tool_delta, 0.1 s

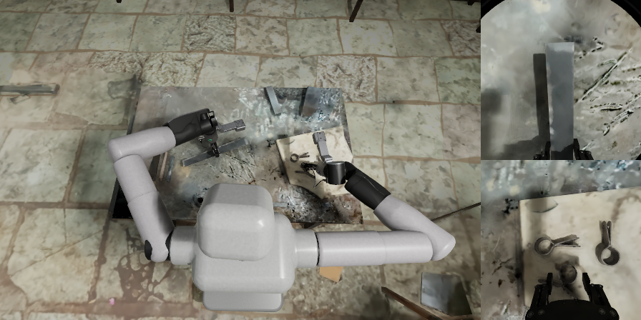R 299 1049 417, -9 88 46, 99 4 12, 47. L -134 1085 499, 1 100 0, 37 0 -93, 37. Camera 1134, -1 92 38, 100 1 0

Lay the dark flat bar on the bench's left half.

R500500500500500500501 L443470497500499483486
